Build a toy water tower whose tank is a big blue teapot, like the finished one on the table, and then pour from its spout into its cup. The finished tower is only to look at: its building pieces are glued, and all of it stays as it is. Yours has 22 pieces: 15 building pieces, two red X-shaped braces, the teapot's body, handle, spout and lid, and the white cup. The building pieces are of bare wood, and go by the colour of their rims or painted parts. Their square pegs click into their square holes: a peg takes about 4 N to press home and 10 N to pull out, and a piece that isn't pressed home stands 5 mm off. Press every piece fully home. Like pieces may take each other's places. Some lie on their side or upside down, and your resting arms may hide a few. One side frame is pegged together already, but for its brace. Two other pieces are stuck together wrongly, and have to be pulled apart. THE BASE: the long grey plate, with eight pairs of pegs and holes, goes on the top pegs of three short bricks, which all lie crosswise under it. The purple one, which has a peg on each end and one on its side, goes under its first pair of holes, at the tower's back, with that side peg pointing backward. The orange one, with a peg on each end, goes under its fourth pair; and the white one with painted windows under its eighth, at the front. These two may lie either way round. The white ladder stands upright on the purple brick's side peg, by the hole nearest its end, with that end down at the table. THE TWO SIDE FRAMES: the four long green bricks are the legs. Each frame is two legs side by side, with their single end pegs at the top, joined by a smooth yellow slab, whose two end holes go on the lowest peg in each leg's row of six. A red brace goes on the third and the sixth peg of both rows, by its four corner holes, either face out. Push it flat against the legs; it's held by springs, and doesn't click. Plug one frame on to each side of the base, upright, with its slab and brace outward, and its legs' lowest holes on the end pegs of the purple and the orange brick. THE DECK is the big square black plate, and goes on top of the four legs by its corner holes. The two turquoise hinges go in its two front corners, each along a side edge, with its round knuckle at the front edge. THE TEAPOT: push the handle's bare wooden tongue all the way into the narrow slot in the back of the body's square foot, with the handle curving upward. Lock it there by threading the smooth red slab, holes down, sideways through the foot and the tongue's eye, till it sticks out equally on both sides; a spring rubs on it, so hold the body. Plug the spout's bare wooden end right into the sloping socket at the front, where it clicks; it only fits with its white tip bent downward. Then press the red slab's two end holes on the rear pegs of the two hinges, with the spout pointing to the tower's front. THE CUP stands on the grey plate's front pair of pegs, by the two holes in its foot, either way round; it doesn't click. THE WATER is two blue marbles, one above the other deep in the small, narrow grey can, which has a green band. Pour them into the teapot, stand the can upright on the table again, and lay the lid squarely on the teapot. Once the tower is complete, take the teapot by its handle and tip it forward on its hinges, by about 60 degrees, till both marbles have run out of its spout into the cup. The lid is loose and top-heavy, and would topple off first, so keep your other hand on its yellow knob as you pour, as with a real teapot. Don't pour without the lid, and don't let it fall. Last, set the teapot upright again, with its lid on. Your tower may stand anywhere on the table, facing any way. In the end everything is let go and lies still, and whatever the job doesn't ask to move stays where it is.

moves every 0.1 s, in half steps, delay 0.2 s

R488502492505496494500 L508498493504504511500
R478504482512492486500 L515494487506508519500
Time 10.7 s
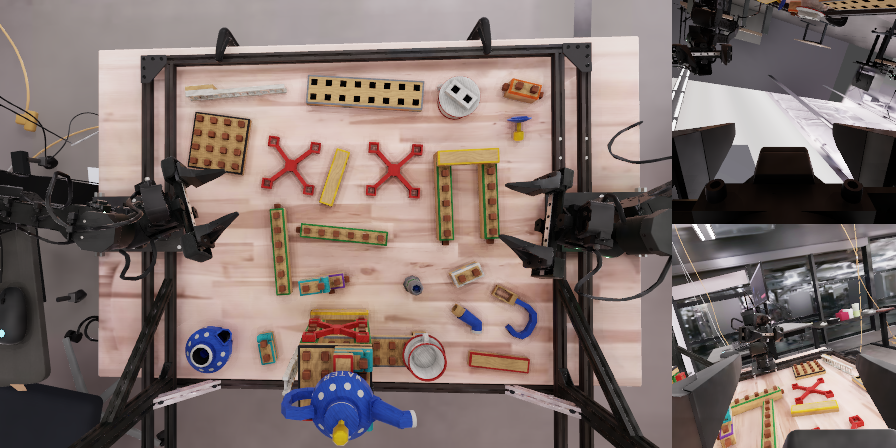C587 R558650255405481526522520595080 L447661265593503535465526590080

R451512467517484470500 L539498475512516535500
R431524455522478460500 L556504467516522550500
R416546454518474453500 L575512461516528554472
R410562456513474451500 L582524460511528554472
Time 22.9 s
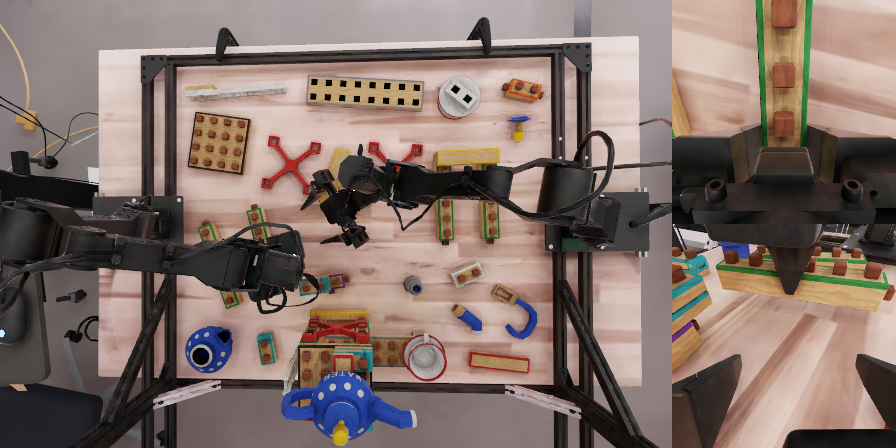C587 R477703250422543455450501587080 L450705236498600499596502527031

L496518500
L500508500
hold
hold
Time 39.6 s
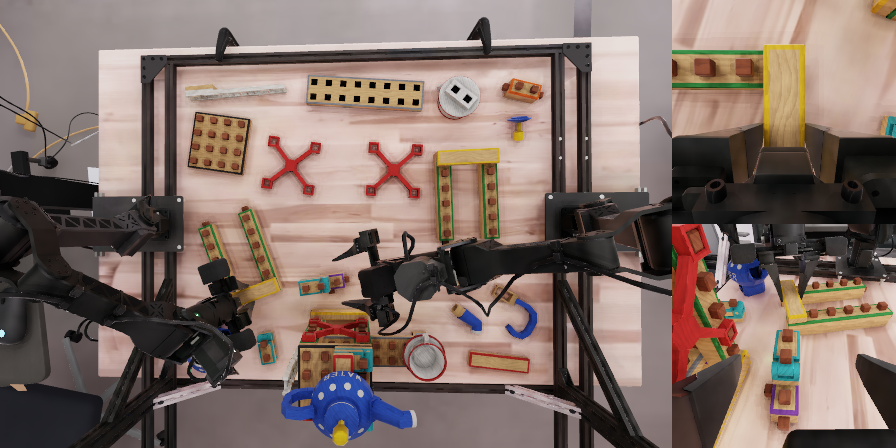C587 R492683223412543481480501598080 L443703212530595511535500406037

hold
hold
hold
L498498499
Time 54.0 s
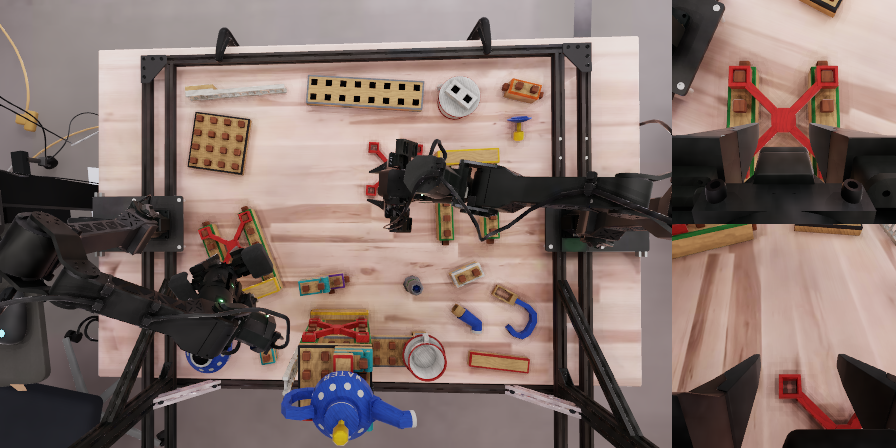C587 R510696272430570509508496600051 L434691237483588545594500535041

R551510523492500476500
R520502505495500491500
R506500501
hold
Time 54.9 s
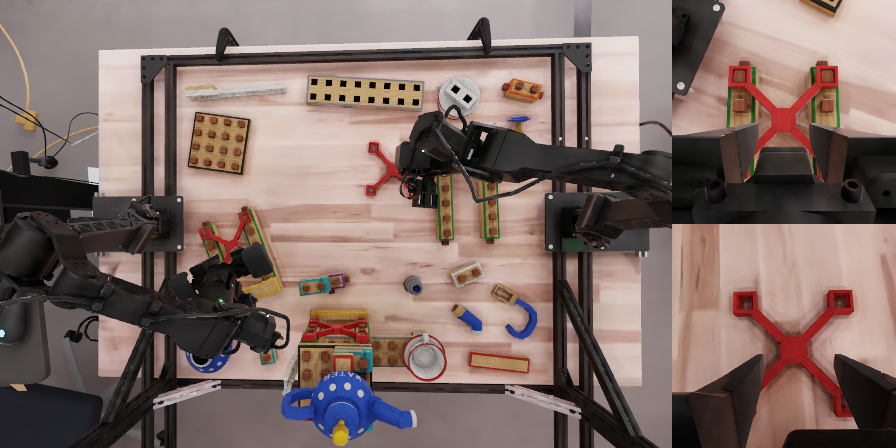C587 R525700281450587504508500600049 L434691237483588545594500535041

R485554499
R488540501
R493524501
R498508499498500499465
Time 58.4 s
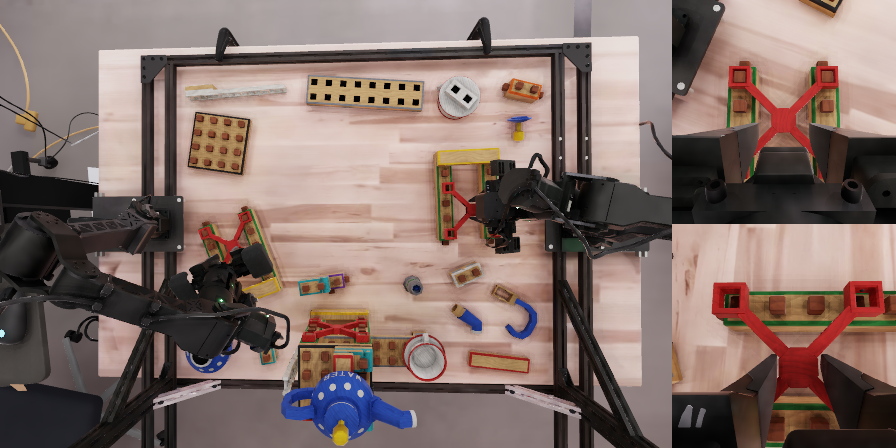C587 R560699258451587497496501600030 L434691237483588545594500535041

R498504499
R497508501
R497512501
R498510499
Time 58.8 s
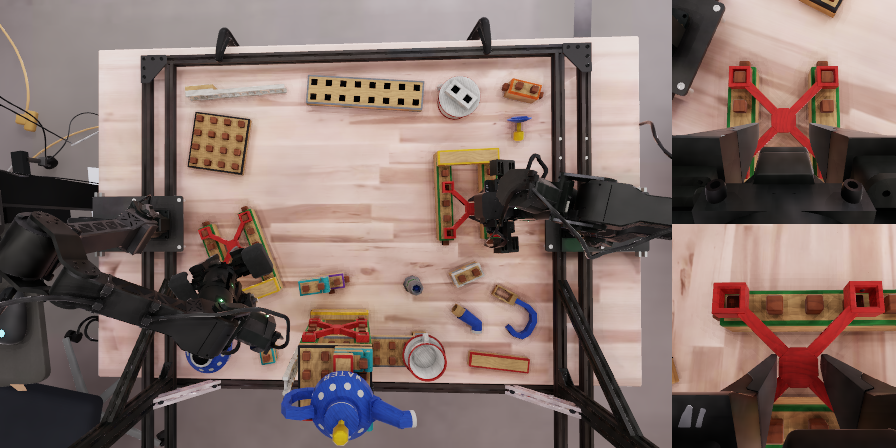C587 R560700258451587498497500600030 L434691237483588545594500535041

R500506500
R503506499
hold
hold
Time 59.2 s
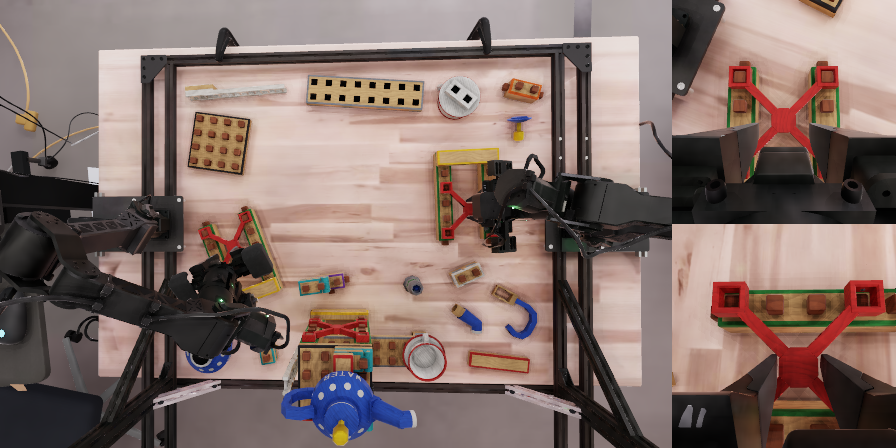C587 R560701258451587498497501600030 L434691237483588545594500535041

R503504499
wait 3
R503504499
R503504499
hold
R503504499
hold
R503496499
R503488499499500497490
R503486499
R503488499
R502494501
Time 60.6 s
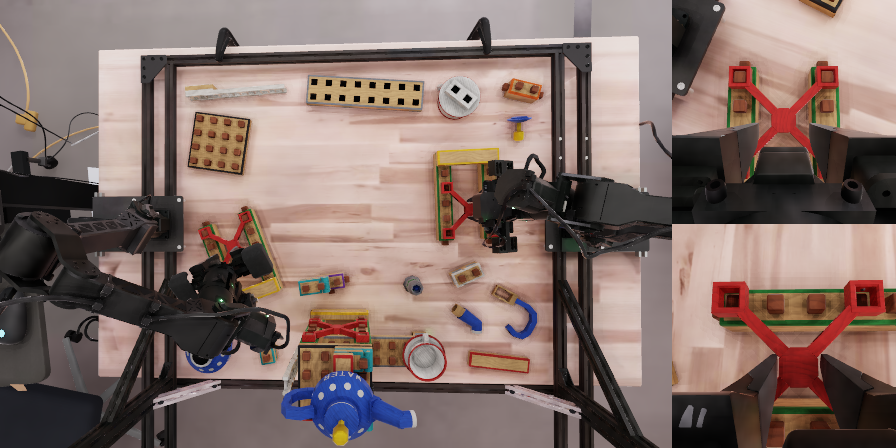C587 R560700258452588498497501600029 L434691237483588545594500535041

hold
hold
hold
hold
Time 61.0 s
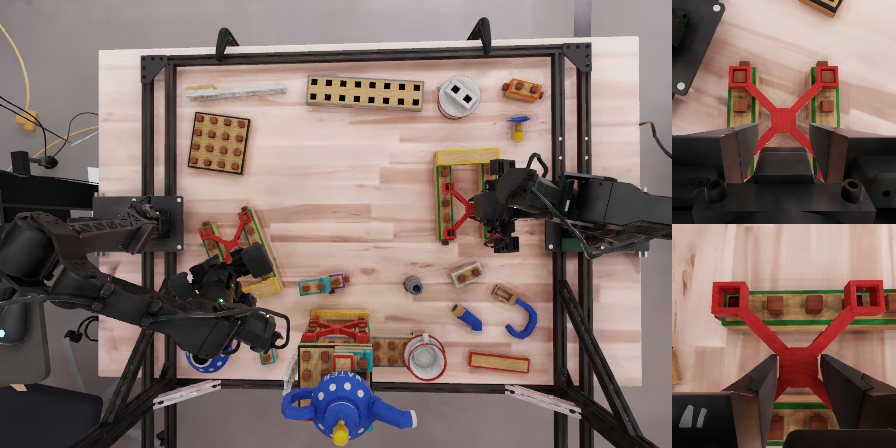C587 R560699258452588498497501600029 L434691237483588545594500535041

R499502497501500498490
R498504499
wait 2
R500506500
R500512500
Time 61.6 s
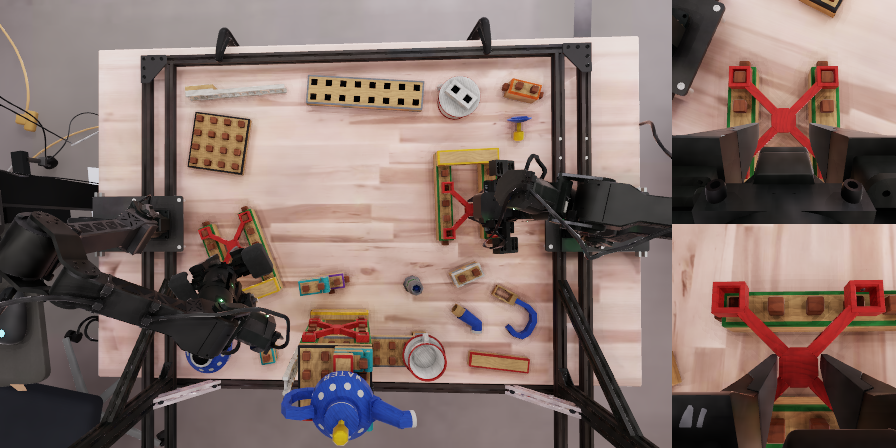C587 R560699258452588498497501600029 L434691237483588545594500535041

R497512501
R497510501
R500506500
hold
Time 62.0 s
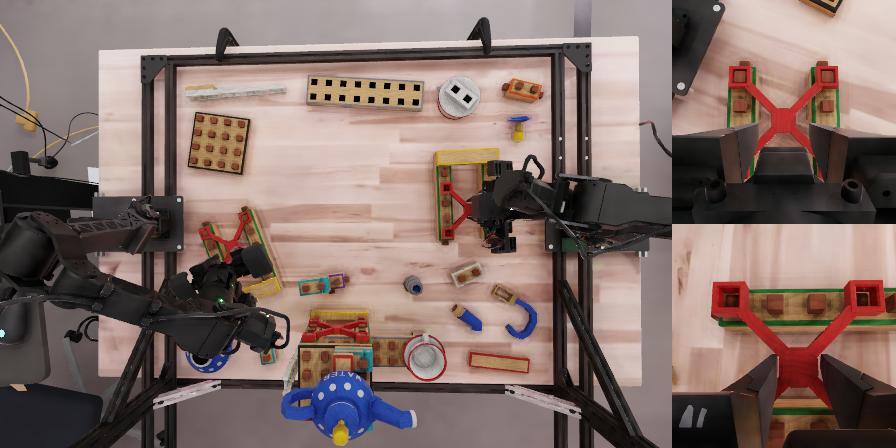C587 R560701258452588498497501600029 L434691237483588545594500535041

hold
hold
R503506499
R503510499499500497490
R504514500
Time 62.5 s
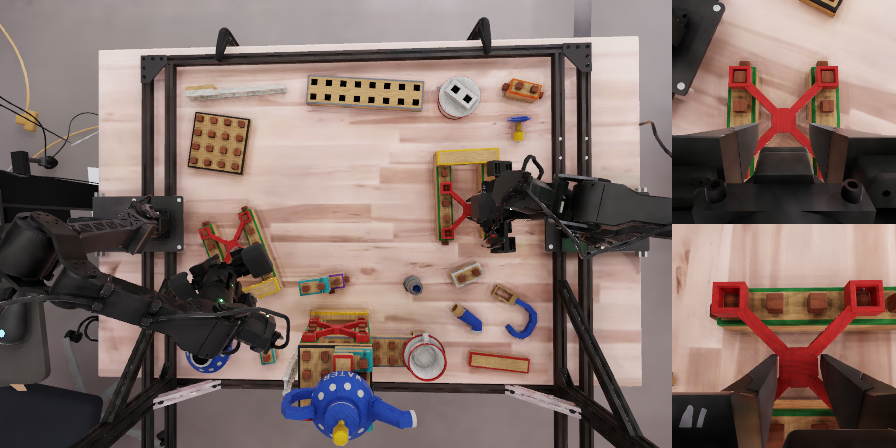C587 R560702258452588498497501600029 L434691237483588545594500535041

R507516499500500496490
R507514499
R507512499
R505508498
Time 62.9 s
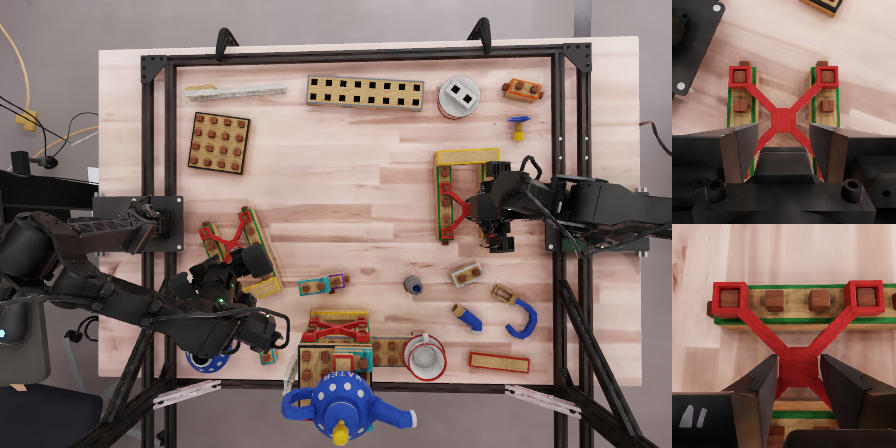C587 R560703258452588498497501600029 L434691237483588545594500535041

R503502499
R498496499500500500490
R495490502501500503490
R496494500
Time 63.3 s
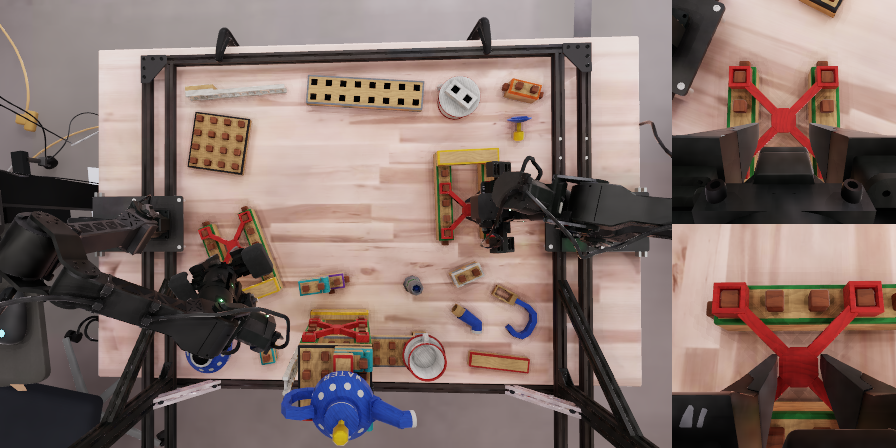C587 R560703258452588498497500600029 L434691237483588545594500535041

hold
hold
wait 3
R500500500500500500514
R500500500500500500514
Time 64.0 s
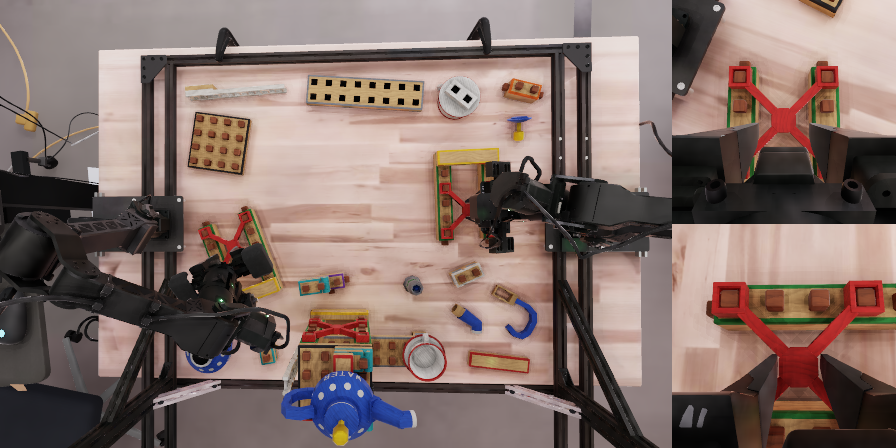C587 R560703258453588498497500600029 L434691237483588545594500535041

R502496501500500500511
R502494501
R506470501
R511448501
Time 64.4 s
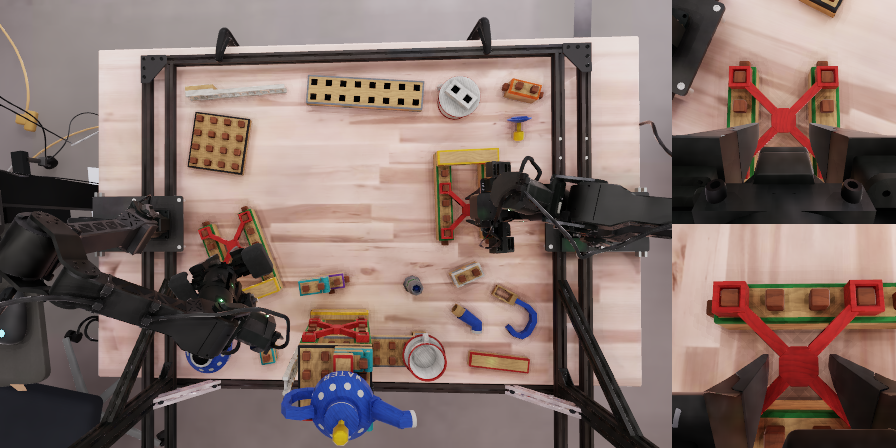C587 R560703258453588498497500600041 L434691237483588545594500535041

R513442502
R513450500
R509470500
R503488499
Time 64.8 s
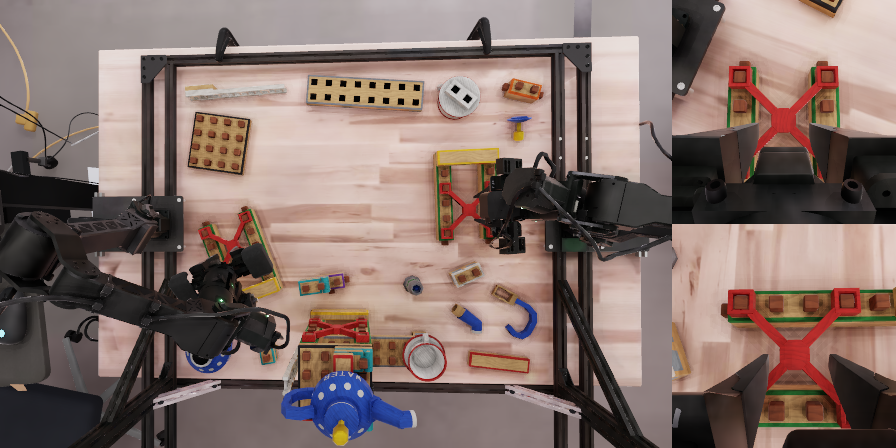C587 R562694258453588499498500600041 L434691237483588545594500535041

hold
hold
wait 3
R476494499500498504539 L517506493495490484512
R452488499500498509539 L535510484491482469512
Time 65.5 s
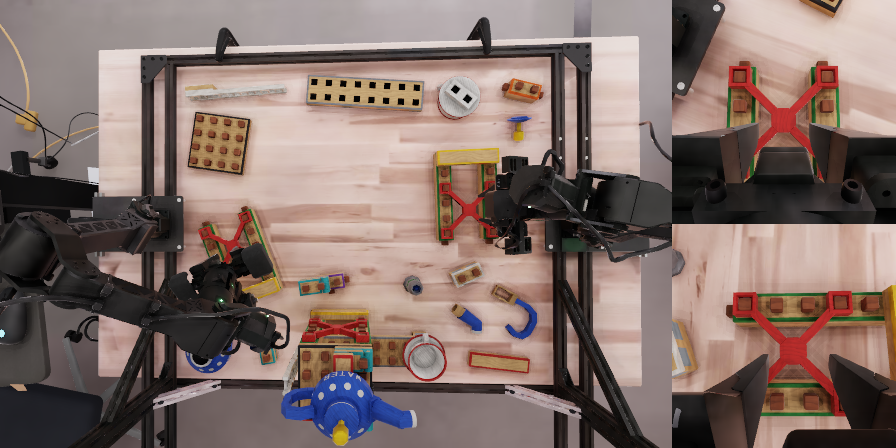C587 R563691258453588499498500600041 L434691237483588545594500535041

R408482493501496516526 L565512467479464443507
R375478487503496521508 L590508457468452424500
R355482473502496523500 L602490452458444417500
R355490464499496524500 L606474452454442417500
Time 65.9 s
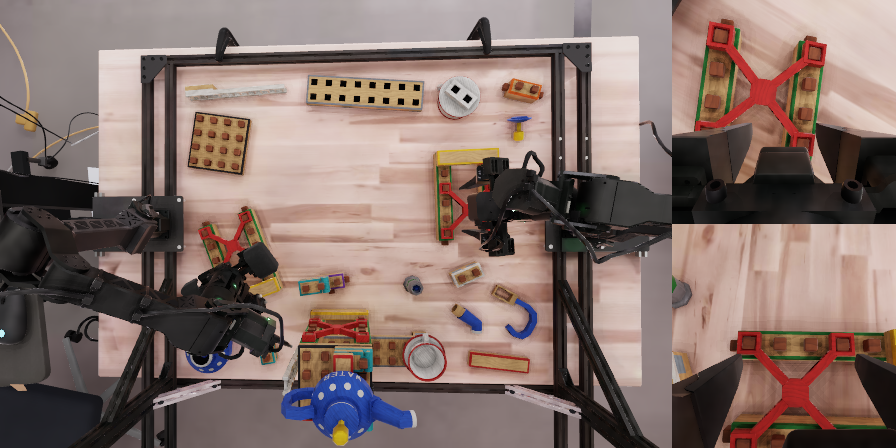C587 R550689257446584497495500600079 L443693233501594535583480552052

R356498449497496525500 L603454453445444422500
R359506442497496525500 L597440456440444423500
R378514436496496522500 L584462465441452433500
R395518437494496522500 L572488471443458443500
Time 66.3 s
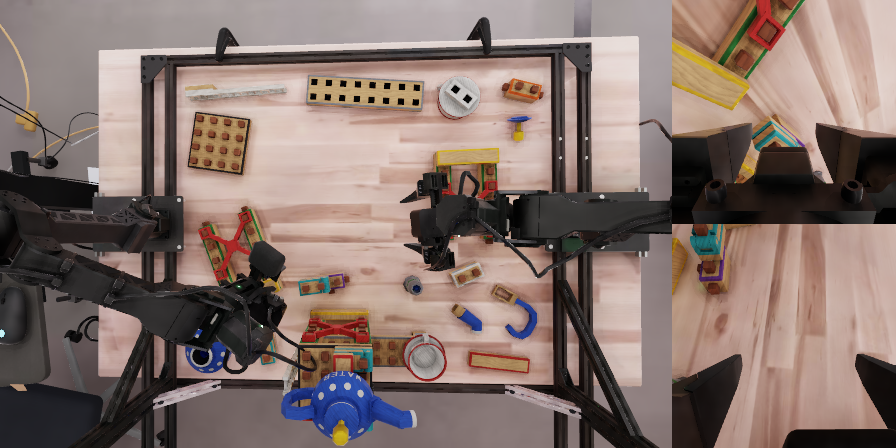C587 R521688249433574495492499600079 L464687223545588512538468587052

R435516455496496513500 L546526483455470460500
R466510474496498507500 L529550492466480470500
R490506493 L513542497481488484500
L504520500491494491500
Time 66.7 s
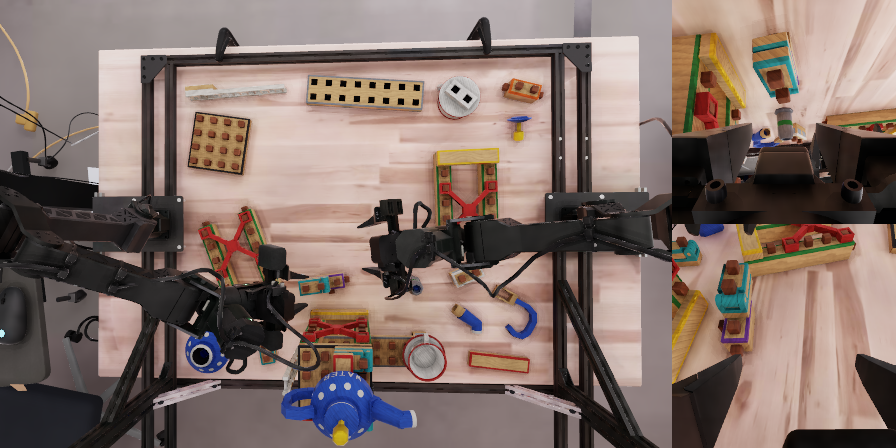C587 R503691238425565491489501599079 L477686218572569500505495600052

L502506501
L498506499
hold
hold
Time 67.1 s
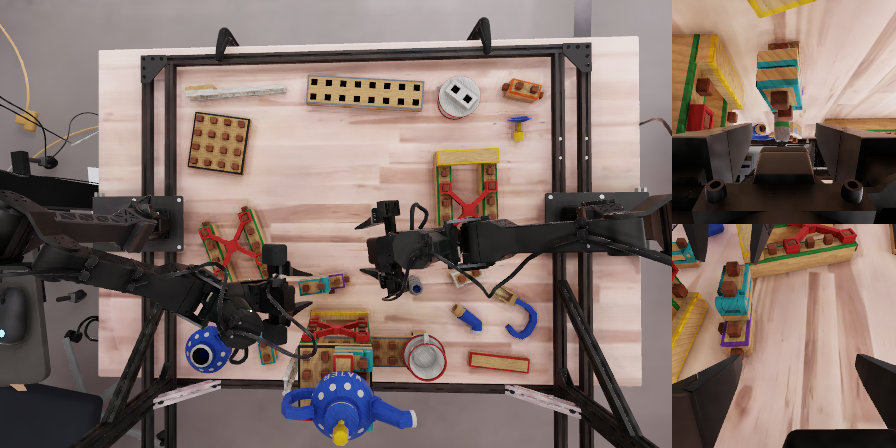C587 R502691238424565491489501599079 L478691218577564499501501600052

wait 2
L508516502
L515534501
L521546499
L523548498
L515534501
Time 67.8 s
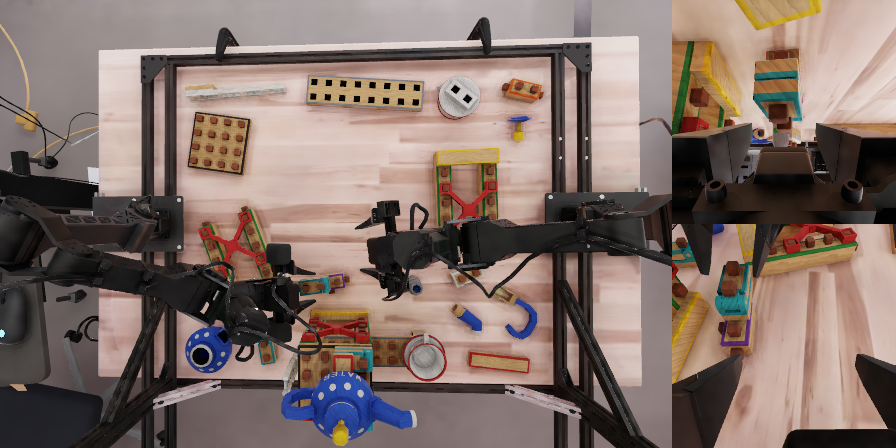C587 R502691238424565491489501599079 L480695218576564499500501600052

L509516500
L503506499500500500465
L500502500502500501465
L500500500500502500476
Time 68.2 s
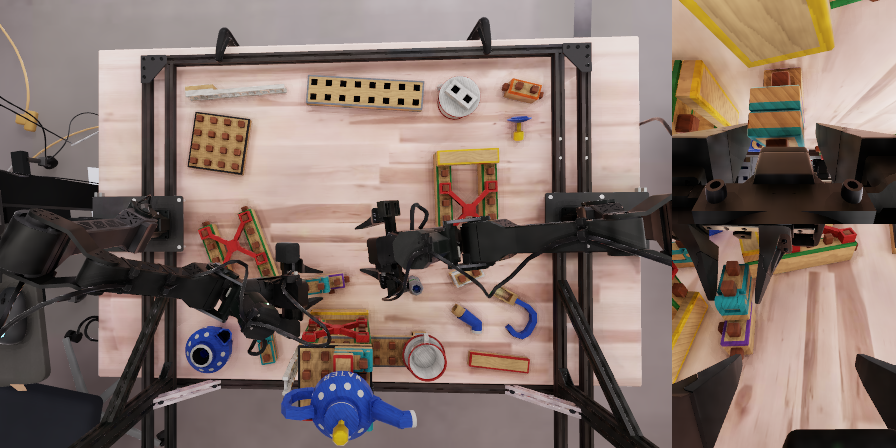C587 R502691238424565491489501599079 L482701218576564499500501600046

L502498501500500500484
L500500500500500500484
L500500500500500500484
hold
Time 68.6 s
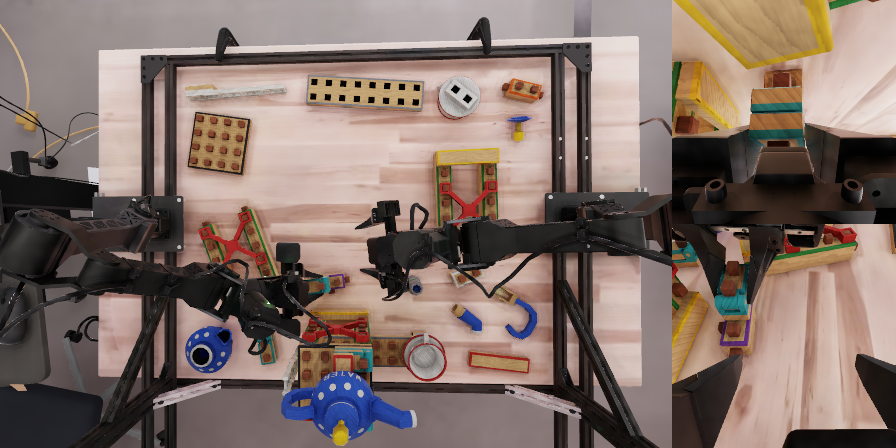C587 R502691238424565491489501599079 L482701218576565499501501600033

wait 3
R513508504499518493500 L501488503503504504490
R527516509498536486500 L504478511505506504490
R548510524498566486485 L505466540513526520490
R565504536502588487485 L505456572520544532490
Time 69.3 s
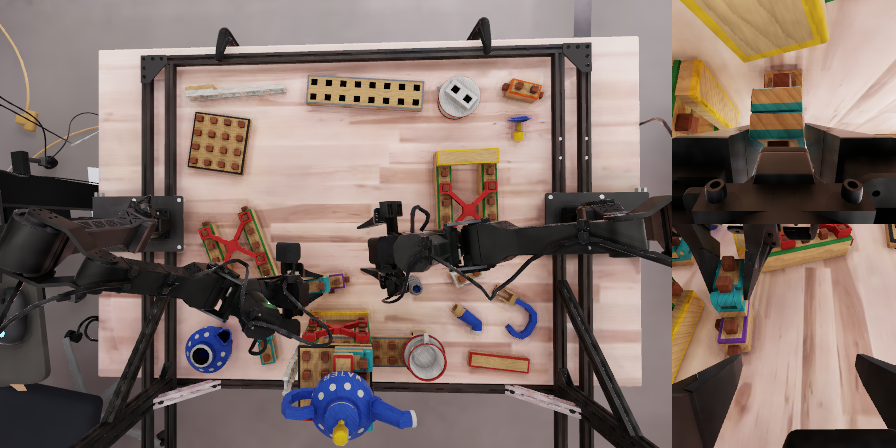C587 R504693238426567496497502600079 L482700219575566499502500600033

R514492531505578498490 L486458591513564533490
R455480518507558508500 L469466600504572529490
R393488510505536512500 L461494597489572508490
R366502505503526508500 L457524588478570491490
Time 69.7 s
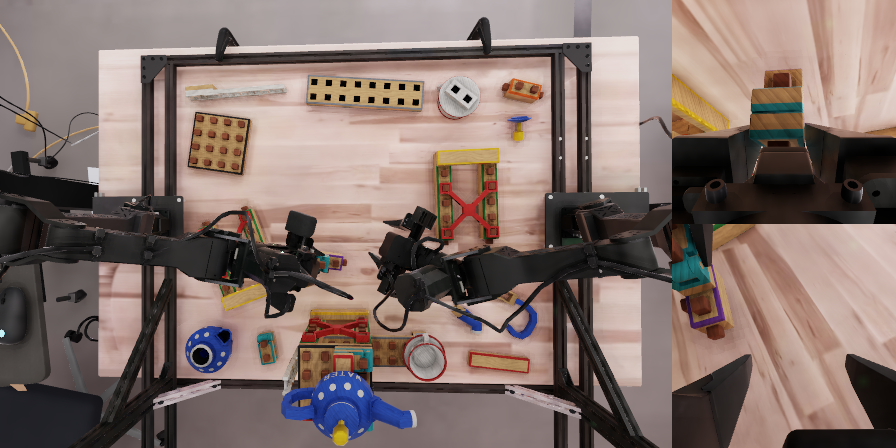C587 R509693244438571534546498589065 L482692233558579483535495594033

R368516506501520507500 L461536570473552478490
R387522507501516507500 L468532556477534471490
R430520506500512504500 L482528527486516480490
R464510505499506502500 L493526510494508490490
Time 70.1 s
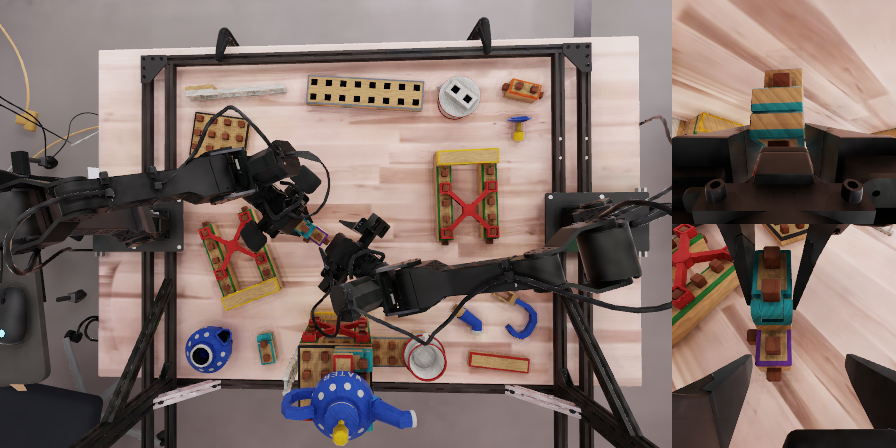C587 R485695245441566547562499579065 L474695250550570449570502571033

R487502503 L498516499
R495500497 L500508500
hold
hold
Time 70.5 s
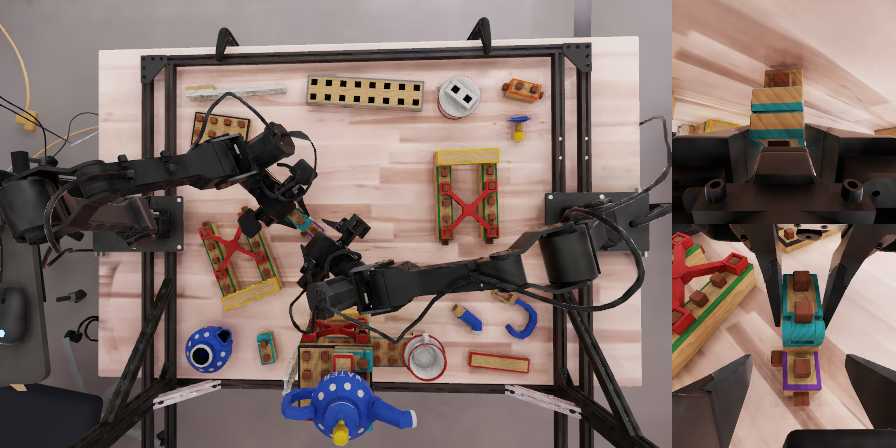C587 R478697246442565549565500576065 L472700252551564443573501568033

hold
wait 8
R496514505 L500504500
R492528507 L500506500
R486536511501500503500 L500504500
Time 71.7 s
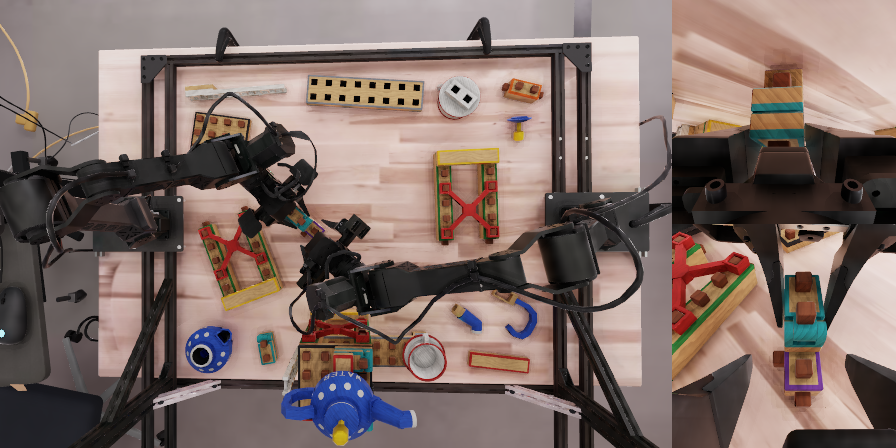C587 R477697246442565549565500576065 L472700252551564443573501568033

R484544510 L498504499
R486542511 L498502499
R487540509500502500500
R491522505
